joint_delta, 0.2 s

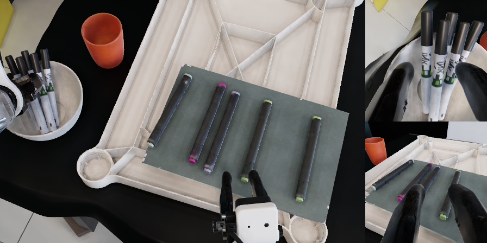R joints -24 -46 55 -25 43 6 -26, 296 -3 138, 79 59 -19, 60 -80 0, 22. L joints -4 34 37 -3 -78 58 50, 258 387 85, 53 41 -74, 75 -63 20, 41. Camera 92 -40 733, 36 23 -90, 54 -84 0

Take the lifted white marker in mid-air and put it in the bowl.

R500500500500500500500499 L501520554430409551568501
